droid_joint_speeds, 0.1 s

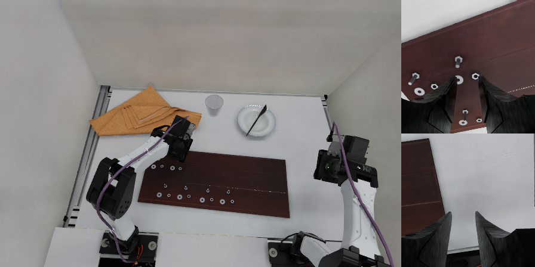R joints -17 65 60 -53 -5 -7, 248 -371 168, 50 -7 -86, -16 -99 -1, 31. L joints -25 100 68 -35 -2 -5, 338 150 62, 37 -13 -92, -34 -94 -1, 32. Camera -102 37 995, 51 3 -86, 5 -100 0

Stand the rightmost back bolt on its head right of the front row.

[0.00, 0.00, 0.00, 0.00, 0.00, 0.00, 0.66, 0.05, 0.08, -0.12, 0.21, 0.03, 0.03, 0.66]
